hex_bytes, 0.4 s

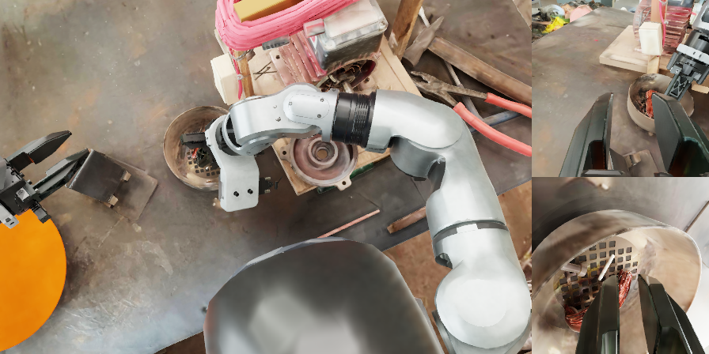R -89 632 147, -45 89 -6, -87 -46 -20, 12. L -228 500 130, 70 25 67, 70 -7 -71, 28. Camera 670, 0 98 19, 100 0 0

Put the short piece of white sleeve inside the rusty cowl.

8D092764F5C38D8810A1A800800800800800800A78
